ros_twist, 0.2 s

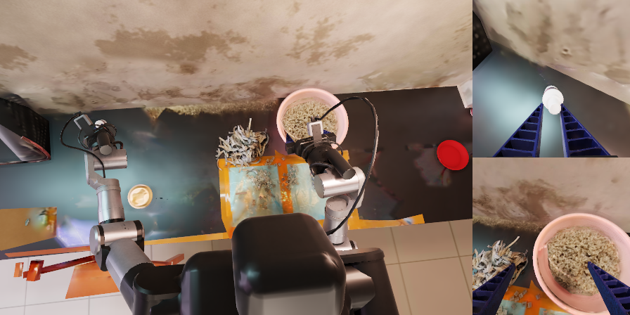R 437 -227 215, 80 11 -59, 14 -99 1, 103. L 579 549 102, 71 40 -58, 49 -87 0, 25. Camera 141 39 1121, 24 -3 -97, -10 -99 0

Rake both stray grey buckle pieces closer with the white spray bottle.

right_twist: {linear: {x: 0.000, y: 0.000, z: 0.000}, angular: {x: 0.00, y: 0.00, z: 0.00}}
right_gripper: {position: 0.103}
left_twist: {linear: {x: -0.056, y: -0.024, z: -0.004}, angular: {x: 0.00, y: 0.00, z: 0.00}}
left_gripper: {position: 0.000}
